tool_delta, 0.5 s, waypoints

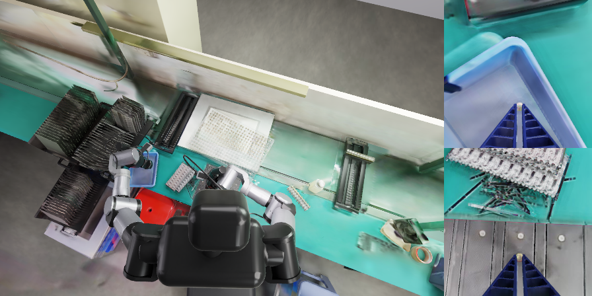R -100 1296 314, -48 87 14, 28 0 96, 8. L -449 1299 434, 15 96 25, 86 0 -51, 8. Camera 1330, -1 93 38, 100 1 0

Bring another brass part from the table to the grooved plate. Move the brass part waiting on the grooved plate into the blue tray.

R501499510500500499492 L495495511500500500492
